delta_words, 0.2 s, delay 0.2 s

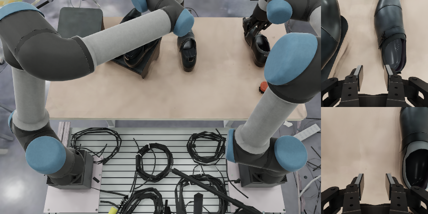R 403 882 761, -8 100 -1, 99 8 13, 32. L 64 828 744, 9 99 4, 100 -9 -2, 32. Camera 1064, 0 91 41, 100 0 0

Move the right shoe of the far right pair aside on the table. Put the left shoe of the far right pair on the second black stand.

R right 62 down 21 away 4 ccw 1 tipright 1 close 1 L right 91 down 68 near 2 tipnear 3 ccw 3 tipright 1 close 1
